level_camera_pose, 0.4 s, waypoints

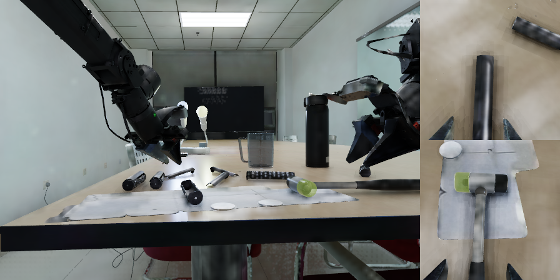R 251 40 445, -72 69 -7, -10 0 100, 42. L -91 58 623, 38 75 54, 82 0 -57, 35. Camera 97, 0 2 100, 100 1 0
R563510361428569493490500600042 L477514406538575554582500443035

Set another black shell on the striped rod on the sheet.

L480517409539575554582499443036
